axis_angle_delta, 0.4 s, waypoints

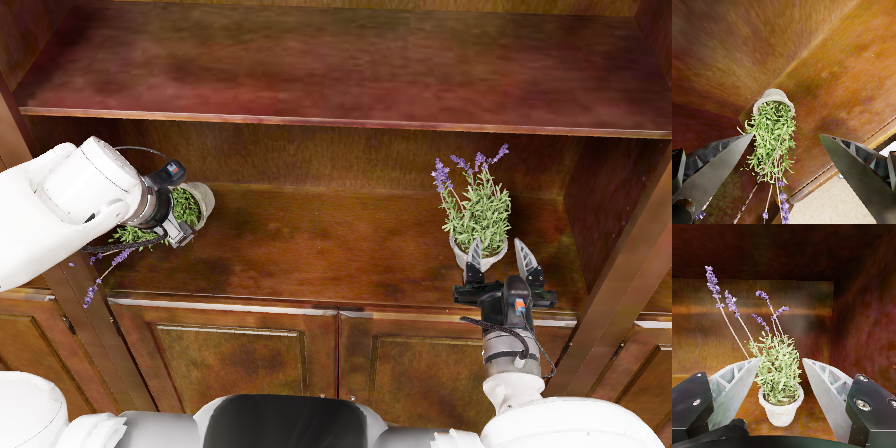R 478 -272 156, 99 -2 12, -2 -100 0, 58. L 544 264 138, 60 -3 -80, -57 -72 -40, 86. Camera -138 -48 885, 67 3 -74, 5 -100 0

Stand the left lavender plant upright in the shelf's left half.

right position: 0.0 0.0 0.0; rotation: 0.46 0.55 0.69 0.1; gripper: 5.8
left position: 2.6 0.5 -1.7; rotation: 0.98 -0.19 0.00 15.1
